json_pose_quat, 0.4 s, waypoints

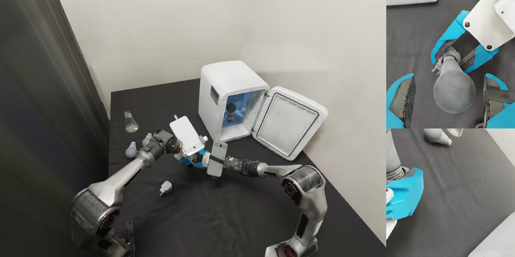R 416 62 74, 48 80 -36, 82 -27 50, 35. L 366 77 159, 45 -30 -84, -85 -43 -30, 84. Camera -130 76 869, 68 -3 -73, -2 -100 3
{"right": {"position": [0.416, 0.062, 0.074], "rotation": [0.128, -0.578, -0.589, -0.549], "gripper": 0.035}, "left": {"position": [0.366, 0.077, 0.159], "rotation": [0.000, -0.797, 0.535, -0.282], "gripper": 0.084}}

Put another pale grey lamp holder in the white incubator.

{"right": {"position": [0.436, 0.014, 0.075], "rotation": [0.113, -0.637, -0.538, -0.541], "gripper": 0.000}, "left": {"position": [0.292, 0.152, 0.109], "rotation": [-0.061, -0.890, 0.388, -0.231], "gripper": 0.062}}
